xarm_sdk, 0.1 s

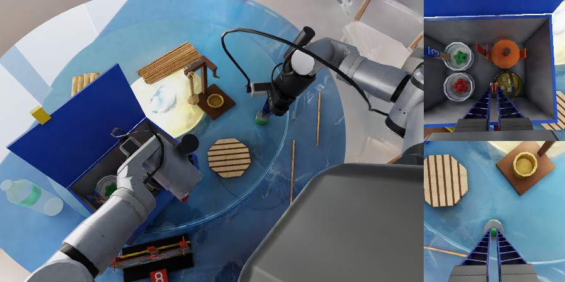R 368 -461 48, 26 26 -93, 70 -71 0, 14. L 463 -48 96, 44 1 -90, 3 -100 1, 15. Camera 161 37 825, 31 -34 -89, -74 -67 0
right.set_servo_cartesian([368.4, -461.4, 48.1, -179.9, -21.9, 44.8])
right.set_gripper_position(113)
left.set_servo_cartesian([462.7, -48.2, 96.4, 179.5, -26.2, 1.8])
left.set_gripper_position(125)

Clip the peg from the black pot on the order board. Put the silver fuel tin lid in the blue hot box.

right.set_servo_cartesian([367.9, -460.2, 56.4, -179.7, -21.8, 44.6])
right.set_gripper_position(0)
left.set_servo_cartesian([461.6, -47.8, 106.1, 179.7, -26.0, 1.6])
left.set_gripper_position(46)
